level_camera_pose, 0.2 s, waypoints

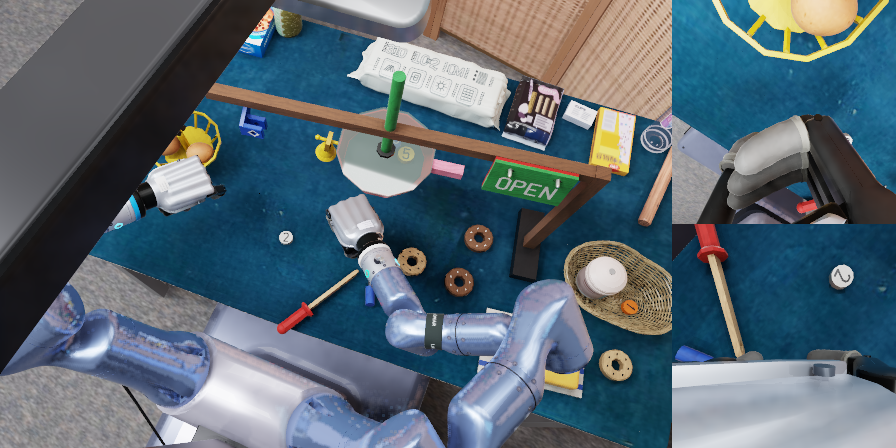R 13 1009 338, -28 95 -11, -42 -2 91, 39, tips -23 77 135, -29 134 135, -29 83 76, -47 87 73, -63 88 64. L -261 951 397, 10 99 -4, 91 -7 41, 41, tips 33 79 135, 38 138 133, 36 85 76, 53 87 71, 70 91 66. Camera 1083, 0 94 35, 100 0 0
R503752334472595489458498591039t500500500i500500500m500500500r500500500l500500500 L435738349510599496591493541041t500500500i500500500m500500500r500500500l500500500

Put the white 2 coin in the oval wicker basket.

R498753336472595487454498589048 L434737350510599496590492542047t500501500i500499500
